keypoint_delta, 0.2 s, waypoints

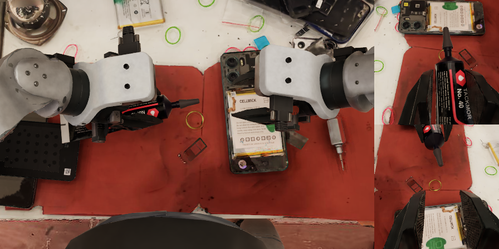R 62 594 144, -79 62 3, 4 0 100, 33. L -37 611 139, 70 72 3, 8 -3 -100, 30. Camera 695, 0 98 19, 100 0 0

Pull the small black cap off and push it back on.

R493499506501500496497501487 L504496508498500523506497463
